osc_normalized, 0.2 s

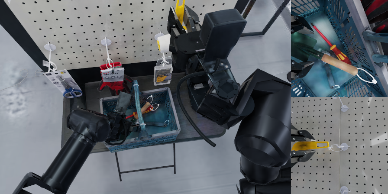R 545 -138 596, 99 10 -1, 10 -99 0, 21. L 486 20 60, 28 -23 -93, -45 -89 8, 69. Camera 213 -21 920, 42 -6 -91, -13 -99 0

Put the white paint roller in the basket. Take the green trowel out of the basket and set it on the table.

[-0.122, -0.011, -0.092, 0.021, 0.019, -0.016, 0.85, -0.044, -0.020, 0.132, -0.065, 0.018, 0.023, -0.08]
